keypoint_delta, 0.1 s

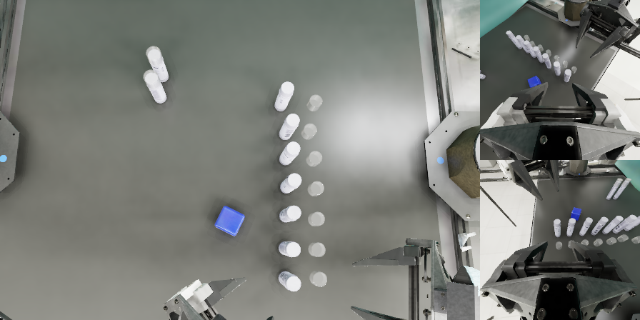R 202 563 -69, -85 51 9, 10 -1 100, 55. L 36 528 -88, 60 65 46, 60 2 -80, 56. Camera 677, 4 98 21, 100 -4 0

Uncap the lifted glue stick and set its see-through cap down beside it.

R506489500500502496500501505 L480492500506498493502500502
